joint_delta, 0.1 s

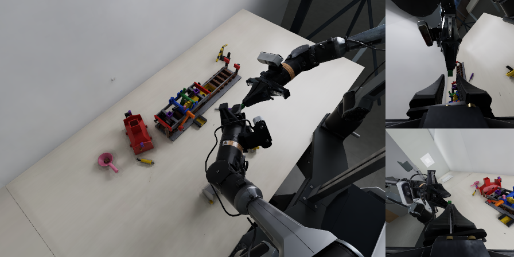R joints 23 86 -41 -77 -55 83, 254 -9 261, 22 95 -21, 80 -30 -52, 2. L joints -20 77 -31 68 -48 11, 251 39 260, 40 -89 -21, -55 -5 -84, 27. Camera 103 413 797, 34 -40 -85, -76 -65 0

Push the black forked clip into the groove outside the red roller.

R500500500500500500498 L478526483473518520499
